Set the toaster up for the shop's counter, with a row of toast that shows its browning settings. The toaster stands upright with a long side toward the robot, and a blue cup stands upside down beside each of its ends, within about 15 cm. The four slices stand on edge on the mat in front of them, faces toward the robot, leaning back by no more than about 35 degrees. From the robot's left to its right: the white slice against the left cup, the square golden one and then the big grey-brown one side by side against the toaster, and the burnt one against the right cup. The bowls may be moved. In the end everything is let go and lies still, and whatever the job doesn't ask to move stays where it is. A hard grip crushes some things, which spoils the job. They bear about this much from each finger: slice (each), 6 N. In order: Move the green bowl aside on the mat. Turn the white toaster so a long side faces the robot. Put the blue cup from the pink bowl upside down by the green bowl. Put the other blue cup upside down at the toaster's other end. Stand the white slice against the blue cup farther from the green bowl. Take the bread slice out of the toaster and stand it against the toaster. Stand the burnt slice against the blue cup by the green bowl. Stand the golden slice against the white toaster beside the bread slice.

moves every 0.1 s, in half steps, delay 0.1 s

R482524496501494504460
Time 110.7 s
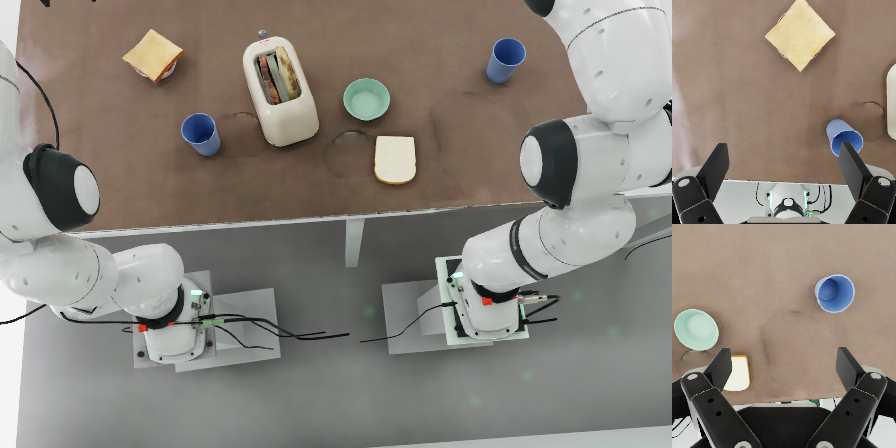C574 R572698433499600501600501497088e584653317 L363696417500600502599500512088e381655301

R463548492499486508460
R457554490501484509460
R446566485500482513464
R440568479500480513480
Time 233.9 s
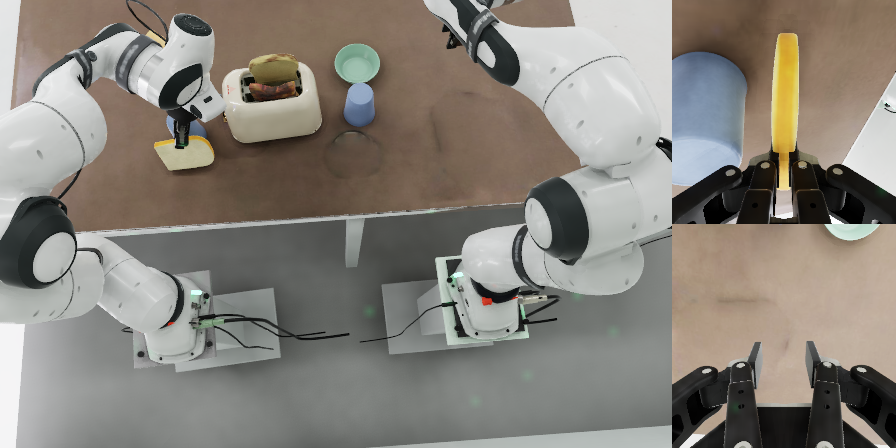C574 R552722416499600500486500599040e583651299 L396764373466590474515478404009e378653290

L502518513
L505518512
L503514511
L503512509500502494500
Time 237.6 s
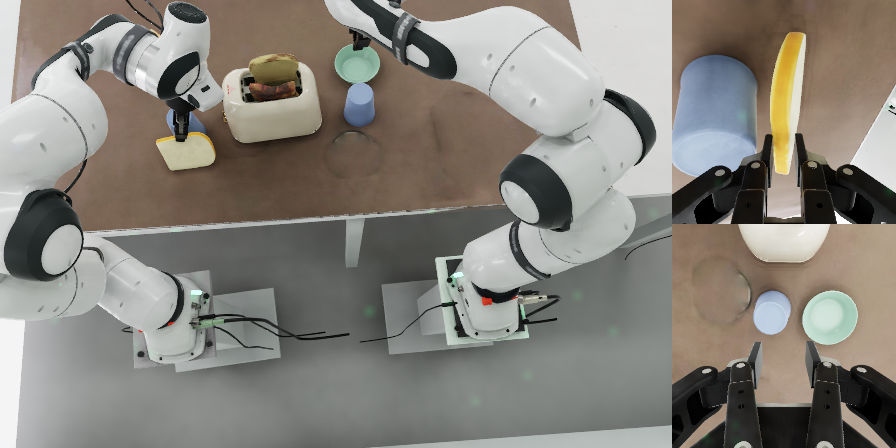C574 R500719413496600500484499599040e574653315 L396762378468591475514478403020e379653292

R428494502501504492500 L496468492
R415494502501504492500 L497458495
R432494501502504492500 L499464496
R427496504502504492500 L496456507503496499540
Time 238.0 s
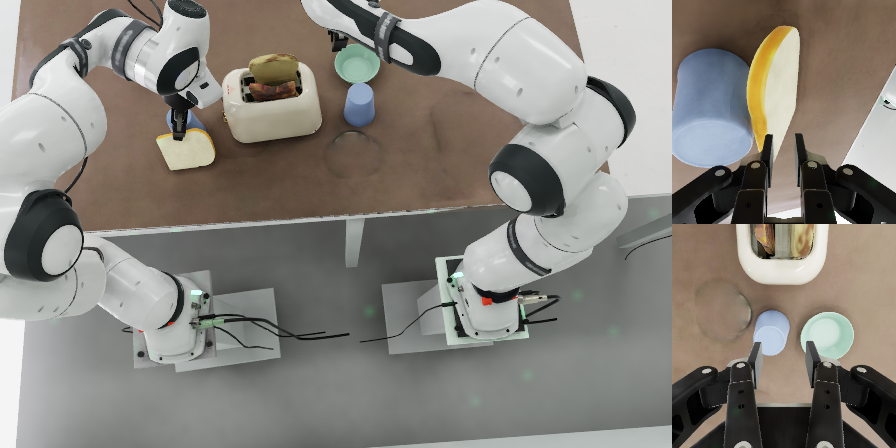C574 R489719412496600499484500599040e570655321 L396759378467591473514476404020e379653292

R424496503502504492500 L494446519506492496540
R413496502502504492500 L490434530506486494539
R430496503502504492500 L490444524506488496526
R427502504502504492500 L487460542506484494514
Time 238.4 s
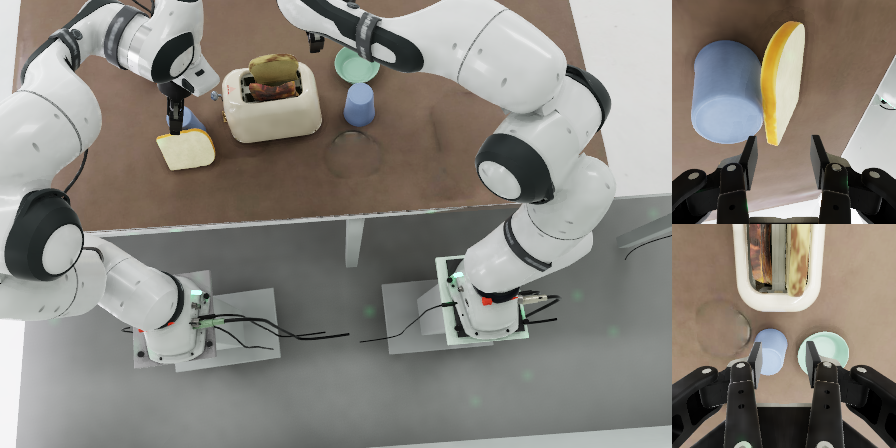C574 R477719411496600499484500599040e566658327 L396753381470592473518478404053e379653292

R425506505502504492500 L487476561507480492500
R415506502502504494500 L483488581507476492500
R426506502502504494500 L483496574506478494500
R432514501502504494500 L483506585508478494500
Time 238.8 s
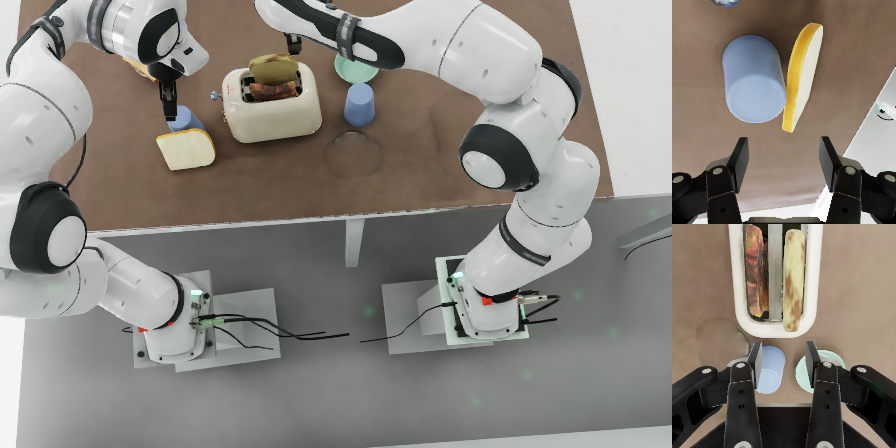C574 R467720411496600499484500599040e560662333 L394747388476594474525480405060e380654294

R440522504502504492500 L487512594510476495500
R442528503504504493500 L486512603511474493500
R453522502504504493500 L485510587509476497500
R468512500504504493500 L483510591509474497500
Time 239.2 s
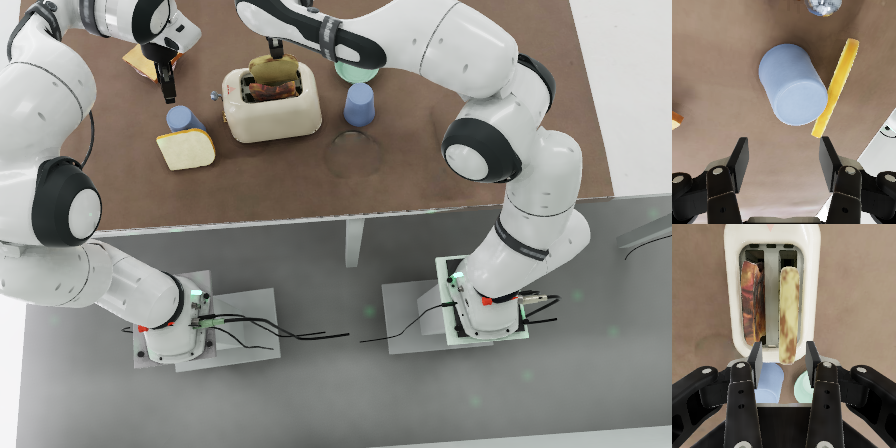C574 R458724411496600498484501599040e554667338 L392748400483595476534482408060e383655302

R482502503504504493500 L485512594511474497500
R493494502504504493500 L484512604514470496500
R497492501506504494500 L485512587511474497500
R498492499506504494500 L482514589511474497500
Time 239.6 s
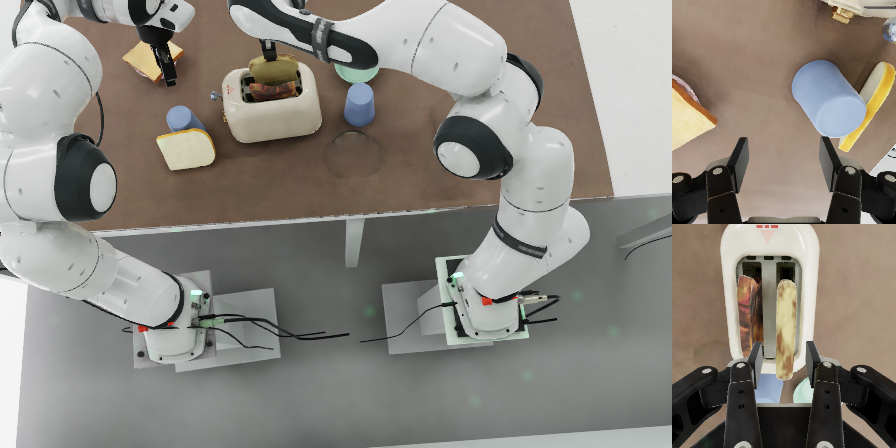C574 R455726411496600498484502599040e552669340 L390750412489597478543485411060e386657311

R499494497506504494500 L483516593513472498500
R497496495504504495500 L482516603515470499500
R497498497 L483512587513474500500
L482516591513474500500
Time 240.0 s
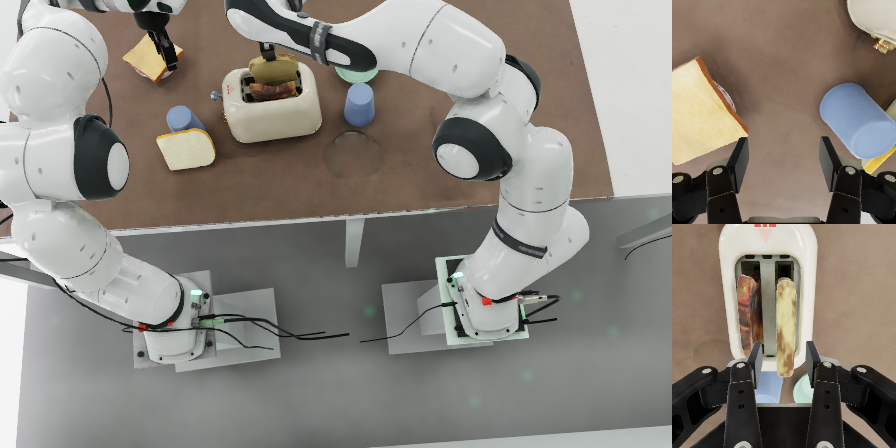C574 R455725411498600500486500599040e551670340 L388752424494598482553488416060e388660319

R501502504 L482518595513472500500
R503502505 L480520603515468500500
R501502503 L480516588512474502500
L482520591514474502500
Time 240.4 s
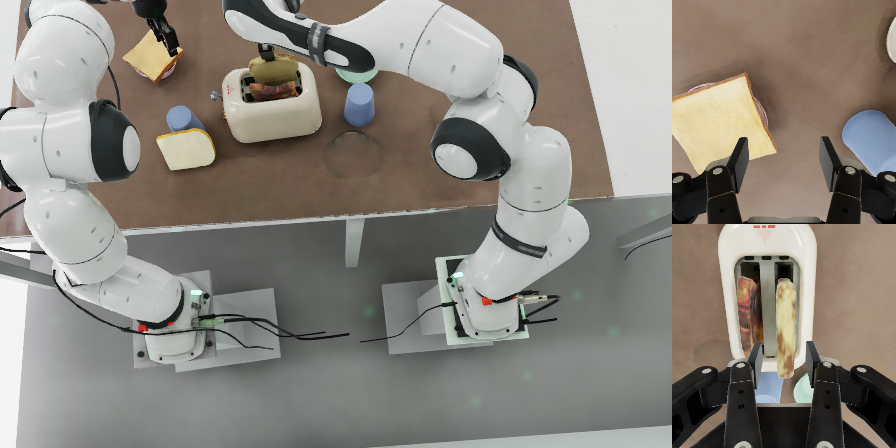C574 R454725411499600500486500599040e551670340 L387755436498599486562490422060e389664327

L483522593514472502500
L483522593516472501500
L481520584514474502500
L483522572512476502500
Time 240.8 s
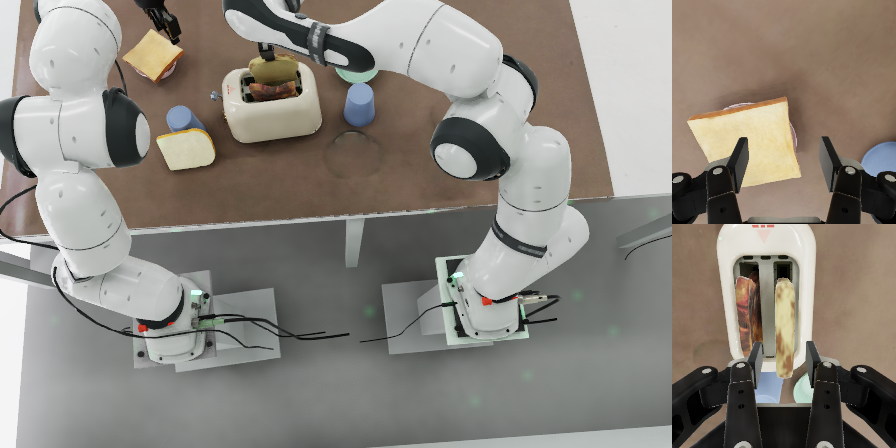C574 R455725411499600500486500599040e551670340 L385759447500600491570494429060e390669335

L487520559511480504500
L491518549510482503500
L493514542510484503500
L493510536510486503500
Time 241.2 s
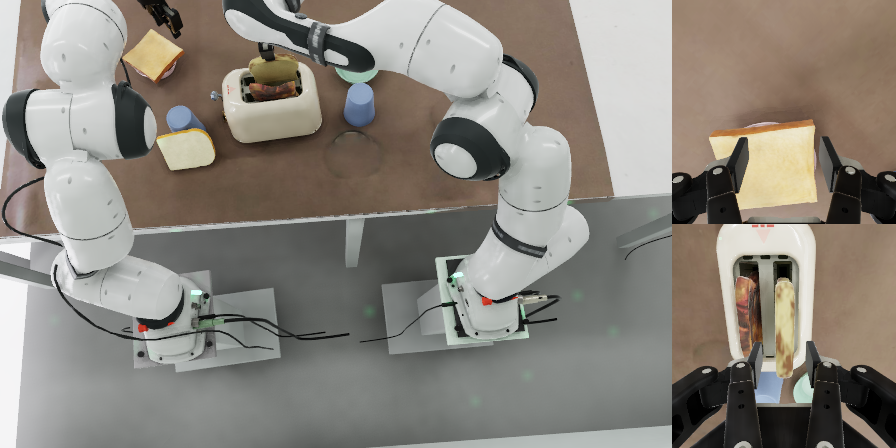C574 R455725411499600500487500599040e551670340 L383763454501600495575495434060e391674340

L492506531510488503500
L493504529508488502500
L493504527508488502500
L493504529507488504500
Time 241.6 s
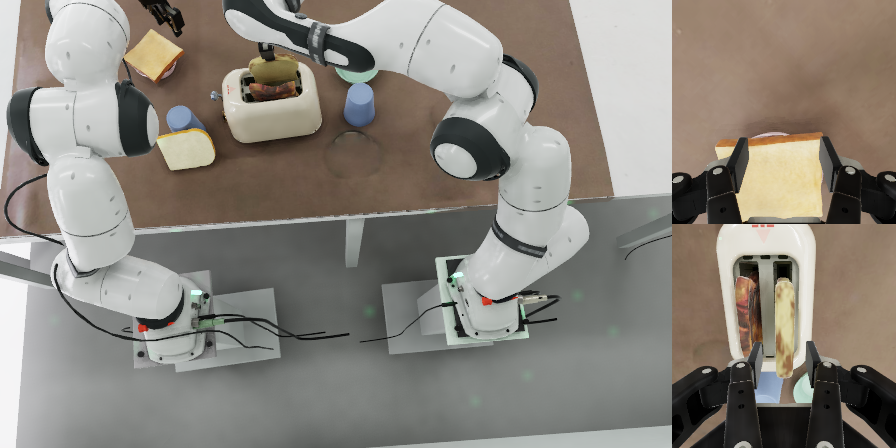C574 R455725411499600500487500599040e551670340 L383766457502600497578497437060e391675341

L494502525507490504500
L495500522505492504500
L496496518505494504500
L495494515505494504500
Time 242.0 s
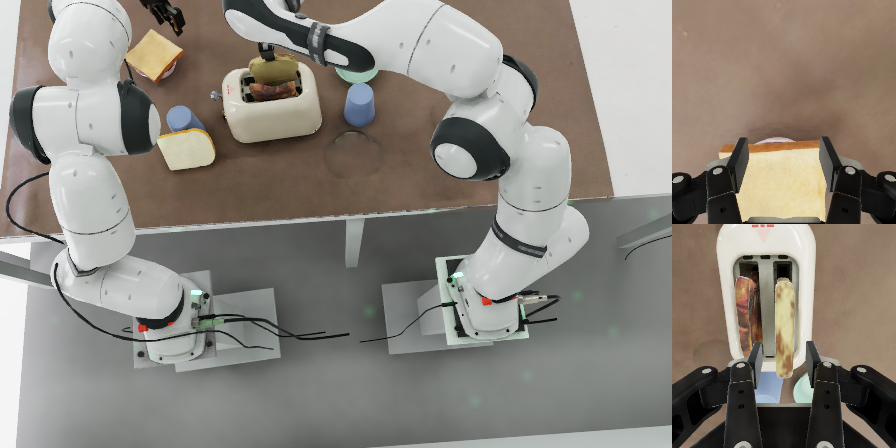C574 R455725411499600500487500599040e551670340 L383767458501600497579497439060e391676343

L496492513505494504500
L496492513505494504500
L496492511503496503500
L496496507
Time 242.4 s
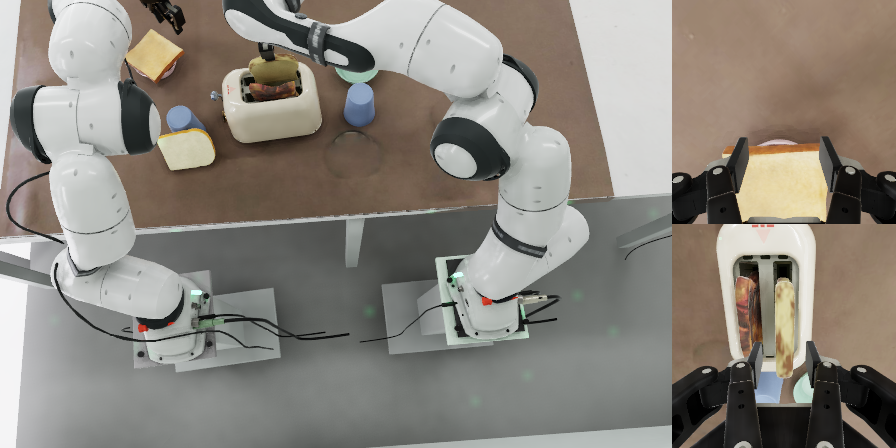C574 R455725411499600500487500599040e551670340 L382767459501600499580498440060e391676343

L497498503
hold
hold
hold
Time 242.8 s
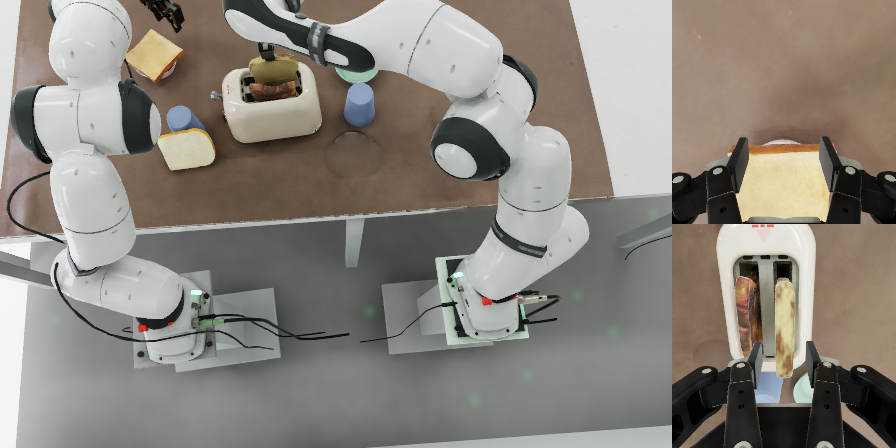C574 R455725411499600500487500599040e551670340 L382766460501600499581499441060e391677343

hold
hold
hold
hold
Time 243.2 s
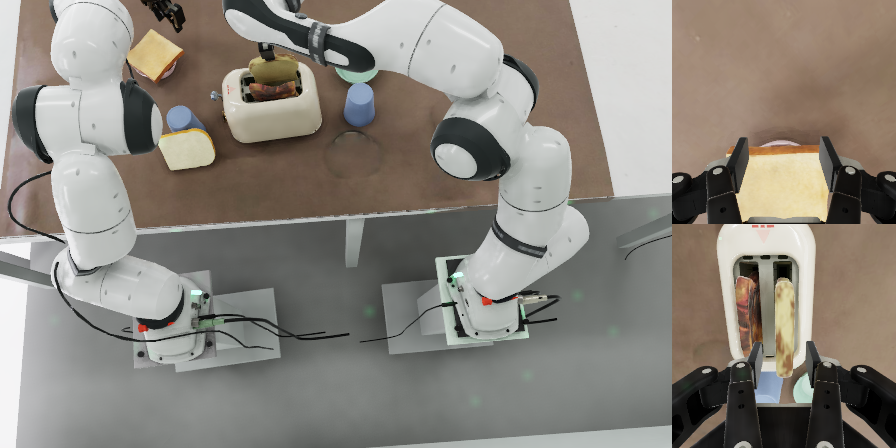C574 R455725411499600500486500599040e551670340 L382766460500600499581499441060e391677343

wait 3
R501510498
R501520498
R500538500
R499554502
R502556501
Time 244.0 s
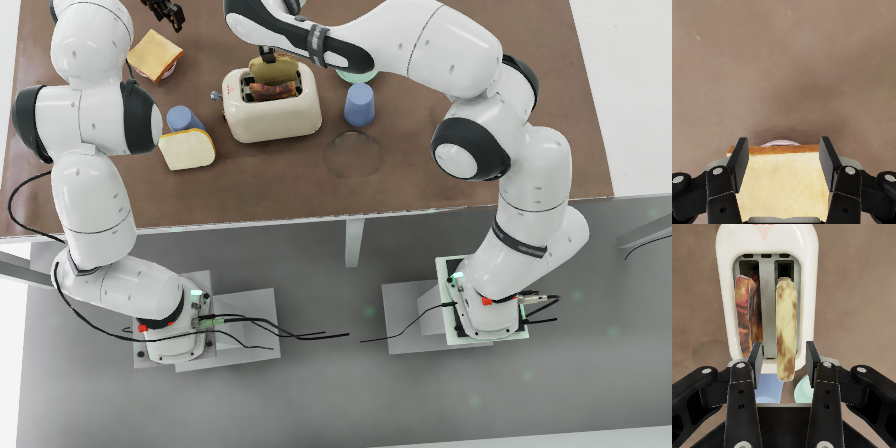C574 R455728411499600500486500599040e551670340 L382766460500600499581499441060e391677343

R502552501
R504534499
R504520501
R502506501
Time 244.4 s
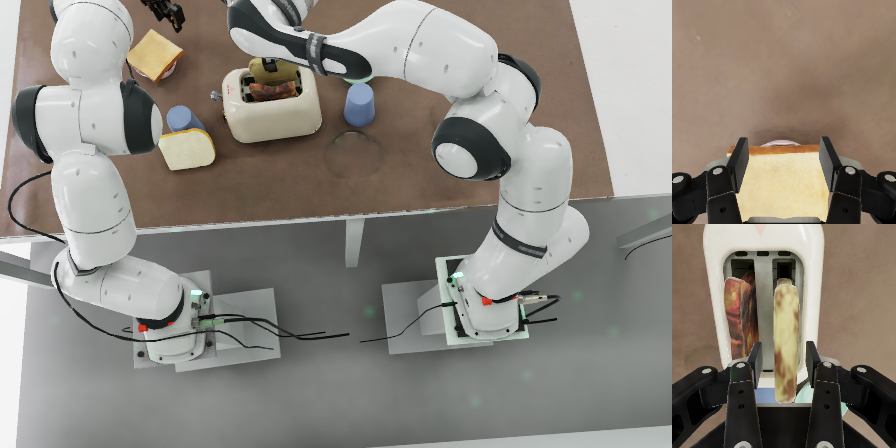C574 R455736411500600500486500599040e551670340 L382766460500600499581499441060e391677343

hold
R500498500501500503473
R497498501501500503473
R497500501501500503475
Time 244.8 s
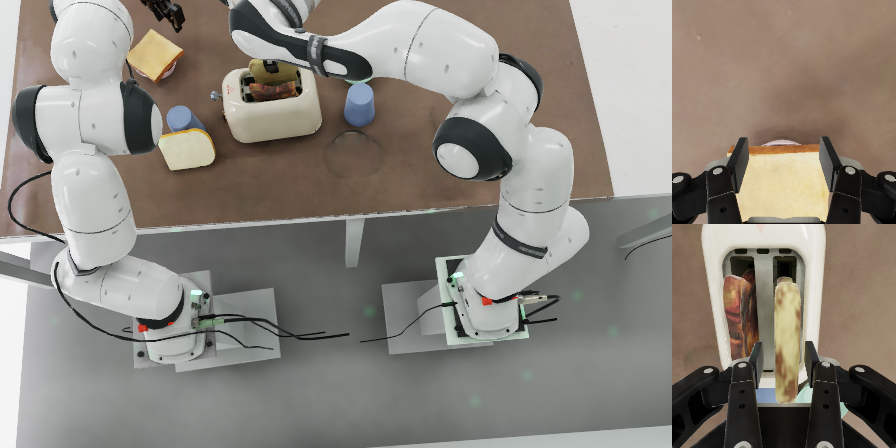C574 R455736411500600500486500599030e552669340 L382766460500600499581500441060e391677343

R499500502499500502492
hold
hold
hold
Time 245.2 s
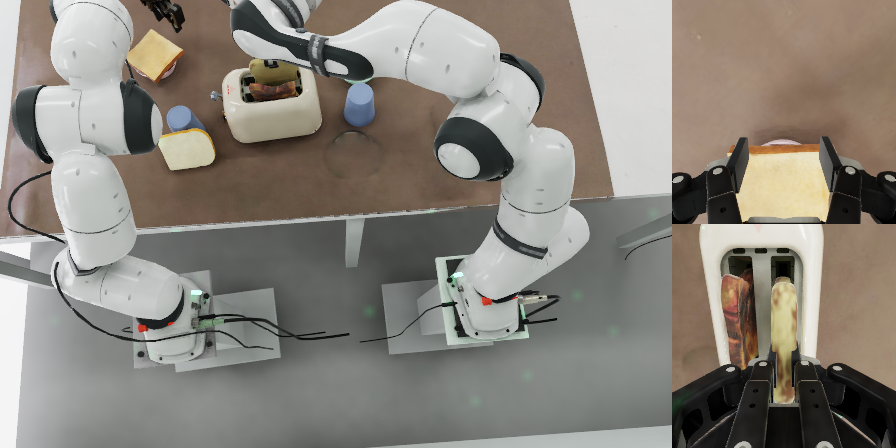C574 R455736411499600500486500599014e552669339 L382766460500600499580500441060e391677343

R497500497
R497500497
hold
hold
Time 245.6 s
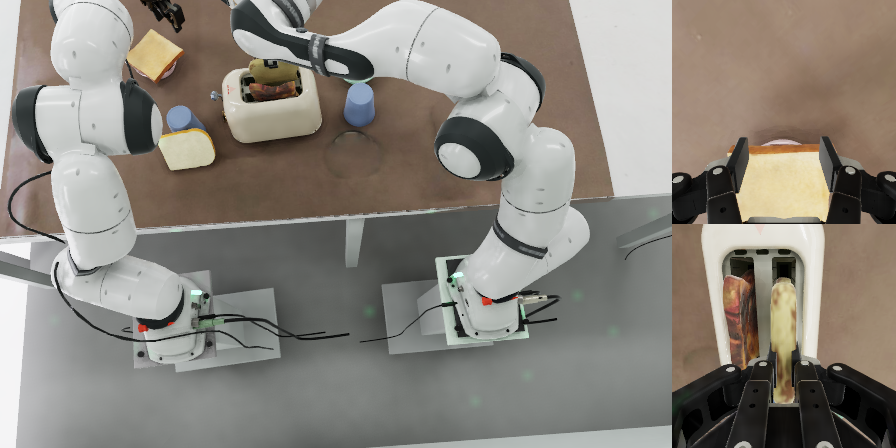C574 R455736411499600500486500599014e552669339 L382766460500600499580500441060e391677343

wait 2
R499496502
R497492501
R496476501
R494462500
R494434500
R494412500
R494394500
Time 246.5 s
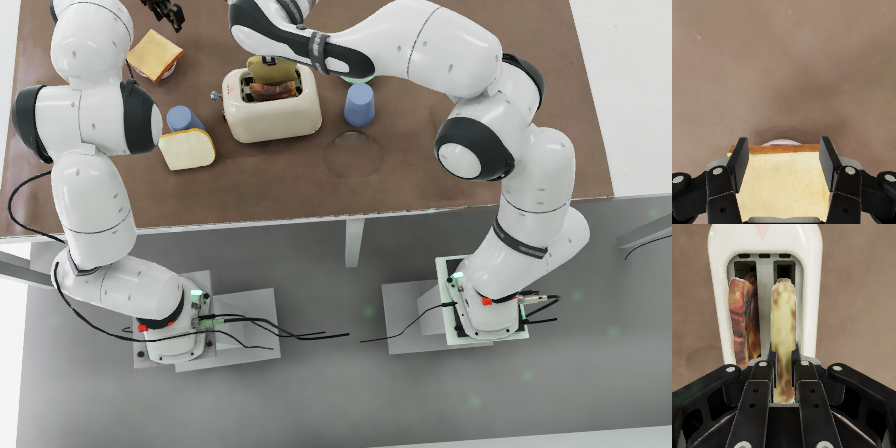C574 R455732411498600500486500599014e552669339 L382766460500600499580500441060e391677343

R493388502
R489406503
R486432506
R484468512
